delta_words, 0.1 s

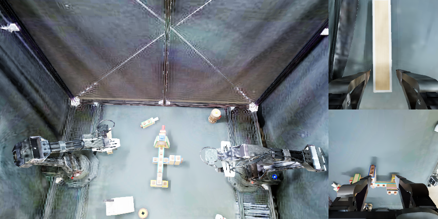R 266 982 211, -29 96 0, -2 0 -100, 47. L -299 1217 348, -3 98 19, 98 0 18, 47. Camera 1246, 2 90 44, 100 -2 0

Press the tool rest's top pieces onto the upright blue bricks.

R right 0 tipaway 0 open 1 L left 1 down 7 away 1 ccw 1 open 1
